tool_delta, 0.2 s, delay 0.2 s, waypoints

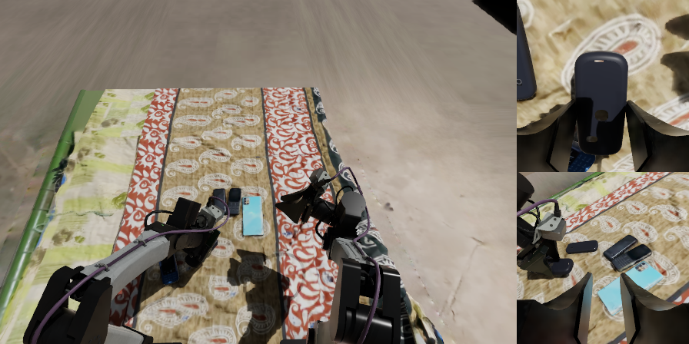R 76 669 417, -87 -1 49, 47 22 85, 29. L -170 829 342, 29 88 37, 81 -2 -59, 52. Camera 881, 1 79 62, 100 -1 0

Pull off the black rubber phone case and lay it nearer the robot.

R499500500500500500499 L485520525505502495460
